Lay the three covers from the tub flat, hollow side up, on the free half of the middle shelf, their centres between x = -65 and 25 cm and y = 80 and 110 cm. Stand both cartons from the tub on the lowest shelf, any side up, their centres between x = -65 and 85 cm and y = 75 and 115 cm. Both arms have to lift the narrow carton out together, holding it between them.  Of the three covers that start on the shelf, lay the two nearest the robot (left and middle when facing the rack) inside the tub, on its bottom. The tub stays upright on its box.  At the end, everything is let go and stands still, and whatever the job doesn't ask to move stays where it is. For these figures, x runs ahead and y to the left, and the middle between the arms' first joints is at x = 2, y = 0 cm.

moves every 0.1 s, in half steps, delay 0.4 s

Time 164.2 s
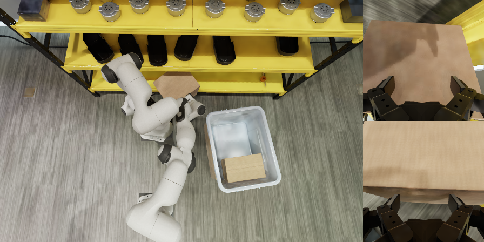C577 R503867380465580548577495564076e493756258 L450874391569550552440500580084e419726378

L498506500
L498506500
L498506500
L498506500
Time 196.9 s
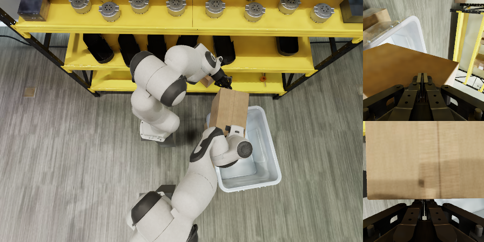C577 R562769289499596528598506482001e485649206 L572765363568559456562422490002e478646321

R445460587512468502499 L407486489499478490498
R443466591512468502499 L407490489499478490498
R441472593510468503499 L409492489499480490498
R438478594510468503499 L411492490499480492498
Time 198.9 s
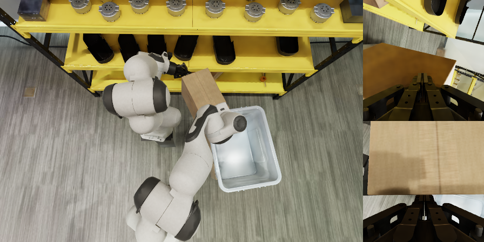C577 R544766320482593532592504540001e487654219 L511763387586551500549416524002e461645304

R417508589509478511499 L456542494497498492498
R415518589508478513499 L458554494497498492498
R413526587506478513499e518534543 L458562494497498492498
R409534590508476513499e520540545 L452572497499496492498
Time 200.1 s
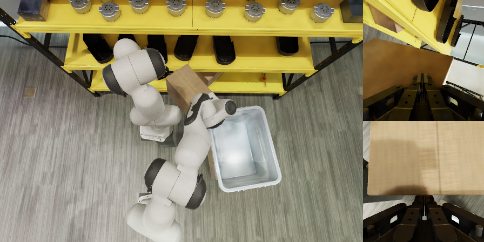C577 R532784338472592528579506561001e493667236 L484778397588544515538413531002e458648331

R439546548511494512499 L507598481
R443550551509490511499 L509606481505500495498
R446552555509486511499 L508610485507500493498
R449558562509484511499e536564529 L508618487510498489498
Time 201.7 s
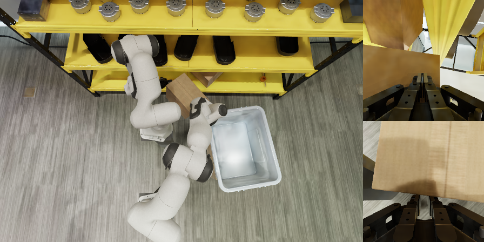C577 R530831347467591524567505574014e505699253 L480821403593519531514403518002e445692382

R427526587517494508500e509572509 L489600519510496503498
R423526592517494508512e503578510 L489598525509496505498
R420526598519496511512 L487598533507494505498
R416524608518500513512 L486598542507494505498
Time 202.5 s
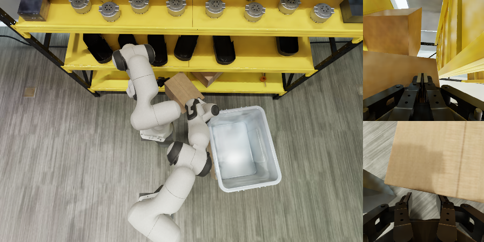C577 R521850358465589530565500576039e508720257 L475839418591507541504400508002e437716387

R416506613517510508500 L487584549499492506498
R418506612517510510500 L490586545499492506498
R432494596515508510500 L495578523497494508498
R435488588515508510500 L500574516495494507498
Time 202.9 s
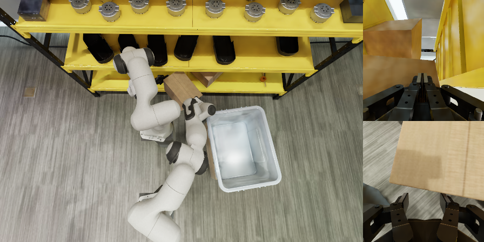C577 R516857366464586535567498574050e505732259 L472845427589505546503400505002e435724387

R438482580512506512500 L506568513495494507498
R440478570511502512500 L502566514495496507498
R441476559509500511500 L498564512493498509498
R441474546507496511500 L495562507493500509498
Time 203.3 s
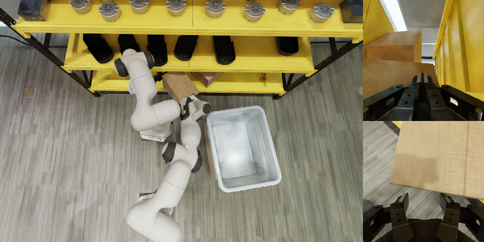C577 R512863374466585541571495570050e499744260 L469849436587502550501400502002e434731386

R444474539505496511500 L493562505493498509498
R449470535505494511500 L496556499493498509498
R451470534503494508500 L494554499495498509498
R453472530503496508500 L494552501495498509498
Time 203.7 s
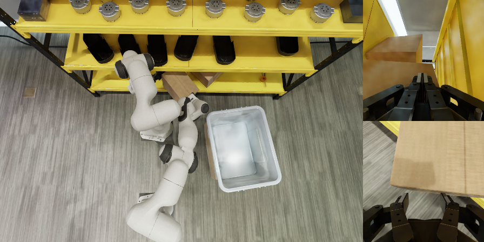C577 R511865379468583545574493567050e495753258 L468852441586501551501400502002e434735385

R454476528503496508500 L492550503495498509498
R454480526501496508500 L489550505495498509498
R454482524501496508500 L489548505495498509498
R457482520501496508500 L492548501495498509498e497522495
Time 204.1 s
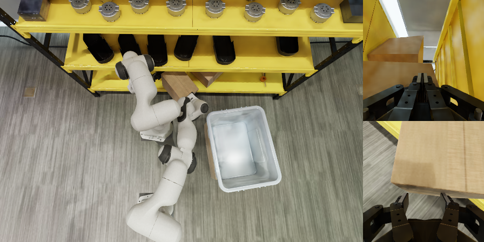C577 R510865381467582546574493567050e493756258 L467853442586501551500400502002e433737385

R456488514499496508500 L494546497495498509498e499518496
R458490510499496508500 L497544494494498511498
R460486513499496508500 L497544492494500511498
R462486513499496508500 L497544490494502511498
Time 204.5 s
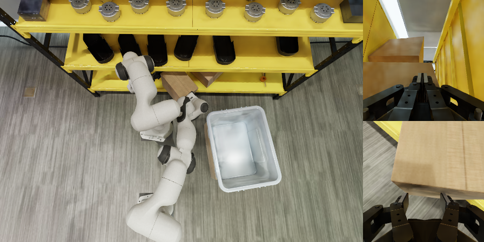C577 R509864382467582547574492567050e492758257 L466854444586501551500400502002e433739385

R462486513499496508500 L499538490495502509498
R464490511499496506500 L503534490497502508498
R463496507499496506500 L504530488497502508498
R463498505499496506500 L506528489497502508498
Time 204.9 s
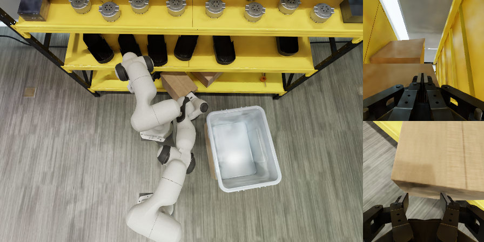C577 R508864383466582547574492567050e492759257 L465855445585502552501400503002e432739384

R463498505499498506500 L506528489497502508498
R465496507499498506500 L506526489497502508498
R465494507499498506500 L506528489497502508498
R467494507499498506500 L506528489497502508498
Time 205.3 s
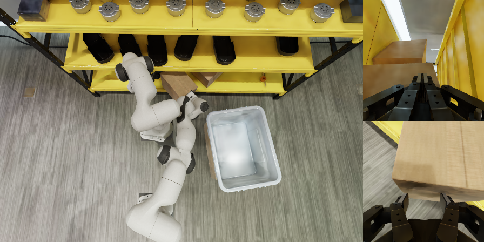C577 R508863383466582547574492567050e492759257 L464856445585503552501400503002e432740384

R467492507499496506500 L504528488497502508498
R467492507499496506500 L504528488497502508498
R467492507499496506500 L504528488497502508498
R467494507499496506500 L504528488497502508498
R465494507499496506500 L504526488497502508498
R465496505499496506500 L506526489497502508498
R463498505499496506500 L506526487497502506498
R463498505499496506500 L506526487497502506498
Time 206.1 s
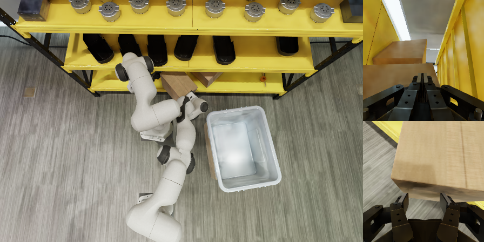C577 R508863383466582547574493567050e492759257 L464856445585503552502400503002e432740384

R465496505499496506500 L506526487497502506498
R465496505499496506500 L506526487497502508498
R465496505499496506500 L506530487497502508498
R465496505499496506500 L506532487497502508498
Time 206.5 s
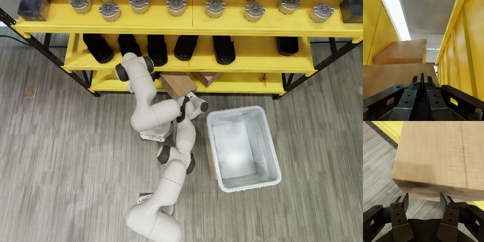C577 R508863383466581547574493567050e491759257 L464856445585503552502400503002e432740384

R465496505499496506500 L504530503497500508498
R465496505499496506500 L501530518497498508498
R465496505499496506500 L489532537495494509498
R465496505497496506500 L480534546495490509498
R469498504497496504500 L471536548495486509498
R476502499 L471534536497486510498
R487510494 L471534532497486510498
R495512491 L472534528497488510498
R503506494 L472532528497488508498
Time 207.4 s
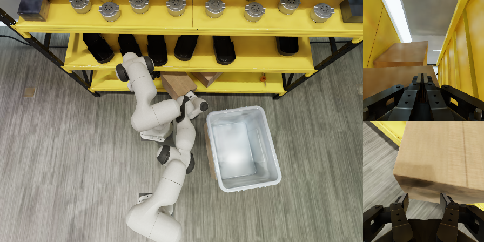C577 R506861384464581547573493568050e491759257 L464857449585504553502400505002e433740384

R507506495 L470530530497488508498
R509506493 L467530534497486508498
R511506493 L463528535497486510498
R511506493 L460526539499484510498
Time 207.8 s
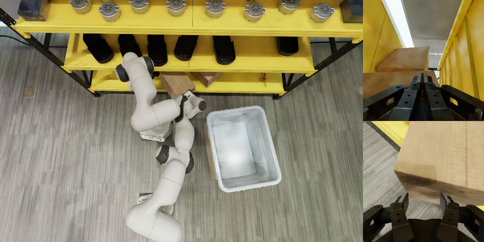C577 R503861385463581546572494569050e490759258 L462858453583506555503400505002e433741384

R511504493 L459524537499484510498e489512492
R511504495 L461522533499486508498e489512492
R511502495 L464520527499488508498
R510496501 L465520519497490508498
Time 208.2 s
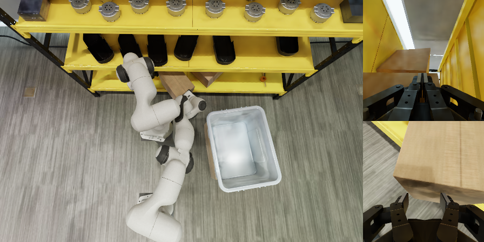C577 R502862385463581546573495569050e490759257 L462859454582506557503400506002e433742384

R507492505 L467522518497492508498
R507488509 L470522516497492508498
R505486509 L473518517499494506498
R503486508e502492502 L482512512499494504498
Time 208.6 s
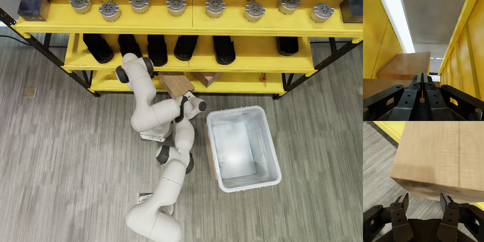C577 R503863383462581545573496568050e490760257 L461859456581506559503400506002e432743383

R501488508 L491508507
R501488508 L497504504
R501488508
R497492506
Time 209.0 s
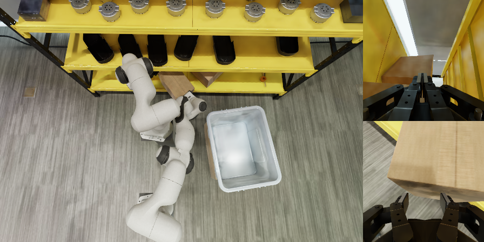C577 R504864383463581545573495568050e490760257 L458861458579509560506400507002e431744383

R495496503
R496500501
R496502499
hold
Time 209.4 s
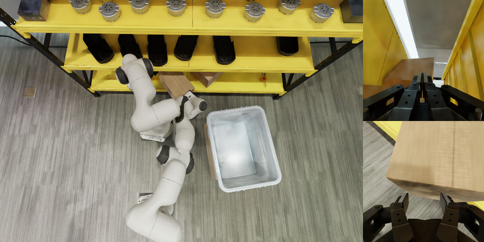C577 R504862384463581546573495568050e490760257 L457862459578509562506400507002e431744383

hold
hold
hold
hold
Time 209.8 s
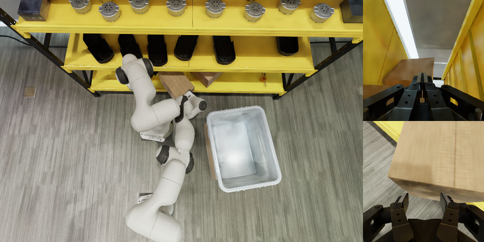C577 R504862384464581545572494569050e490759257 L457862459578509562506400507002e431744383

hold
hold
hold
hold
hold
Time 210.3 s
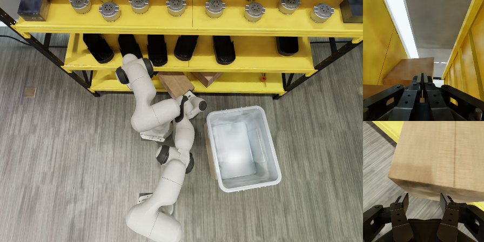C577 R504862384463581546573494568050e490759257 L457862459578509562506400507002e431744383

hold
L489496492
L478496483
L454496467
L436494453
L440492453
L435490447
L434488440
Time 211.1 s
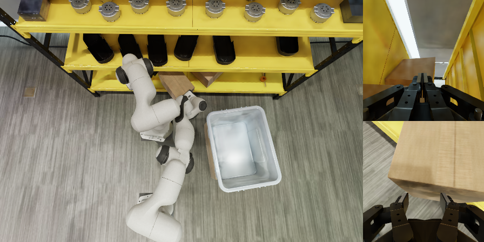C577 R504862384463581546573495568050e490759257 L455863458578511562508401508002e431744383

L451488445501504494498
L448488440501506494498
L442488437501506494498
L455490445501506494498
